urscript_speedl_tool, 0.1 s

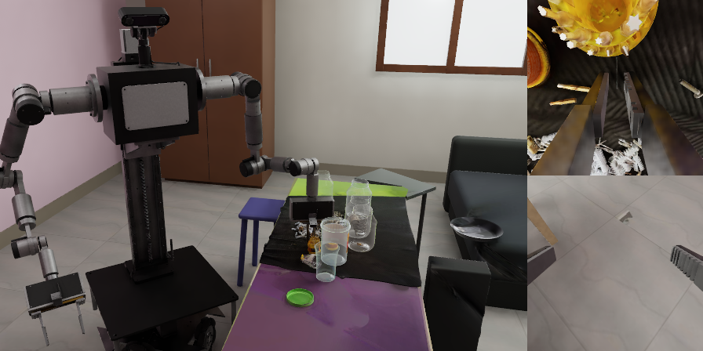R -582 908 1118, 40 64 -66, -86 1 -51, 92. L 179 841 1572, 1 100 -1, -100 1 -7, 13. Base. Camera 860, 0 34 94, 100 0 0

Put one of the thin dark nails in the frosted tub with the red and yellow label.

speedl(in_tool([0.000, 0.000, 0.000, 0.00, 0.00, 0.00]), a=5) # right
rq_move(0) # right
speedl(in_tool([0.000, -0.001, 0.008, 0.00, 0.00, -0.02]), a=5) # left
rq_move(220) # left
set_base([0.000, 0.000, 0.00])
